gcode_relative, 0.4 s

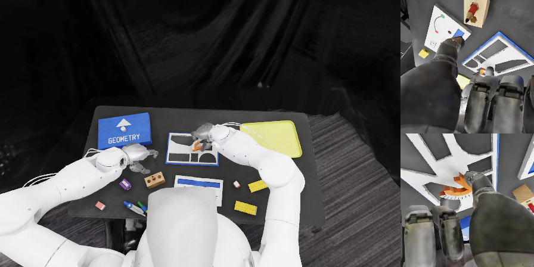R 541 -30 57, -6 12 -99, -90 -43 0, 47, tips -49 -69 201, -48 -127 200, -22 -77 99, -3 -78 93, 16 -85 82. L 409 191 154, -6 -20 -98, 96 -29 0, 59, tips -55 59 200, -56 128 199, -28 75 100, -8 77 94, 9 86 86. Camera 78 -28 1154, 43 -1 -90, -1 -100 0

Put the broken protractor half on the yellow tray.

T1 G91 G1 X10.9 Y-14.7 Z0.5 A0.0 B-0.1 C-3.6 S35.2
T2 G91 G1 X0.0 Y0.0 Z0.0 A0.0 B0.0 C0.0 S61.1
